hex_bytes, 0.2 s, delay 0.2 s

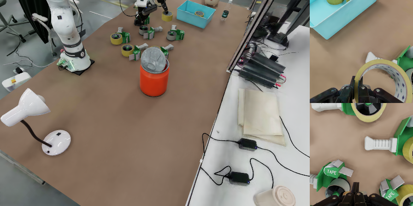R -48 690 1249, 1 99 12, -75 9 -66, 0. L 150 718 1509, 47 88 12, 25 0 -97, 9. Camera 863, 5 81 58, 100 -6 0

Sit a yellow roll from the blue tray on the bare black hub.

6DE74F88C8657D9718FF36D177C7717E87F982FFFF
